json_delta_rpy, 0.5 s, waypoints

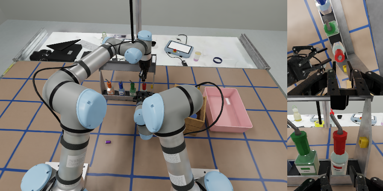R 574 -50 101, 88 -2 -47, -2 -100 0, 42. L 623 -49 223, 0 0 -100, 95 -32 0, 26. Camera -110 -63 949, 63 1 -78, 4 -100 1

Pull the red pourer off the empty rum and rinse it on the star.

{"right": {"position": {"x": 20.6, "y": -0.9, "z": -10.6}, "rotation": {"roll": 0.1, "pitch": -0.1, "yaw": 0.0}, "grip": 0.65}, "left": {"position": {"x": 0.0, "y": 0.0, "z": -19.8}, "rotation": {"roll": 0.0, "pitch": 0.0, "yaw": 2.4}}}
